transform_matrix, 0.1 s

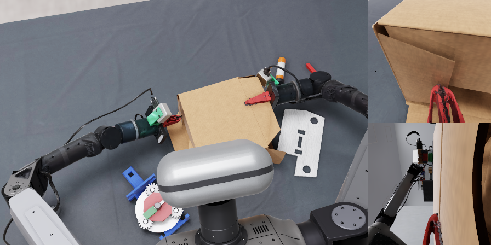R 431 -217 140, -5 100 0, 0 0 -100, 3. L 452 -3 86, 21 -90 -38, -97 -23 0, 0. Camera -26 80 1287, 36 -8 -93, -22 -98 0
right matrix: 0.999 -0.002 -0.047 0.431 0.047 0.002 0.999 -0.217 -0.002 -1.000 0.003 0.140; gripper: 0.003
left matrix: 0.087 -0.974 0.211 0.452 -0.370 -0.228 -0.901 -0.003 0.925 0.000 -0.380 0.086; gripper: 0.000

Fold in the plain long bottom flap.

right matrix: 0.999 -0.007 -0.041 0.432 0.041 -0.003 0.999 -0.219 -0.007 -1.000 -0.002 0.139; gripper: 0.000
left matrix: 0.084 -0.981 0.175 0.446 -0.388 -0.194 -0.901 0.040 0.918 0.008 -0.397 0.073
